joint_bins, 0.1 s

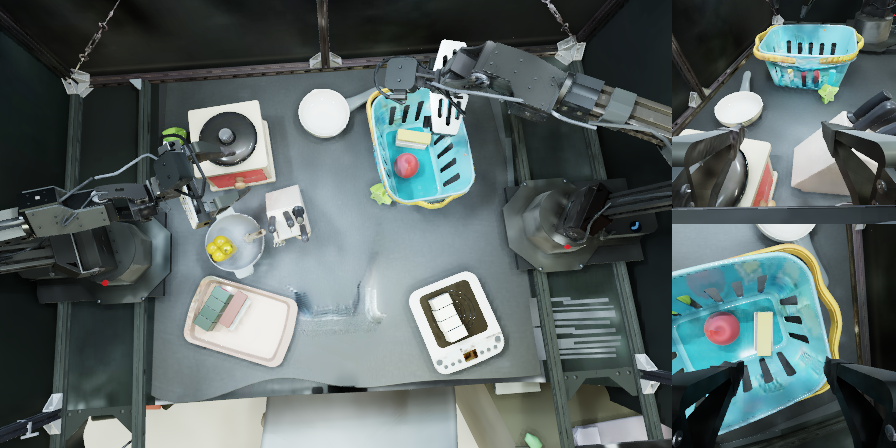R joints -33 -11 19 -9 67 -20, 218 -188 195, 25 14 -96, 96 -18 23, 64. L joints 19 -43 65 69 2 -65, 107 175 200, 33 -86 -40, -94 -33 -7, 64. Camera -143 11 908, 20 -1 -98, -7 -100 -1

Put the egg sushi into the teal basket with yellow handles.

done
